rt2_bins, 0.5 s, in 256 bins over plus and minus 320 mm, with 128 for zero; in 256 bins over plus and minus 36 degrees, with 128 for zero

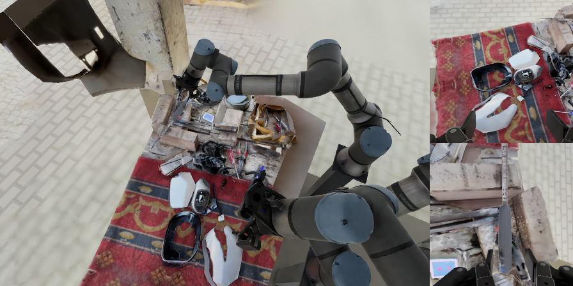R 877 -162 214, 32 21 -92, 94 4 34, 45. L 373 333 483, 49 1 -87, 2 -100 0, 88. Camera 361 503 1122, 24 -46 -85, -89 -45 0

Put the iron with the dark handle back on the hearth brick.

1 128 128 128 128 128 128 124 128 128 128 128 128 128 0
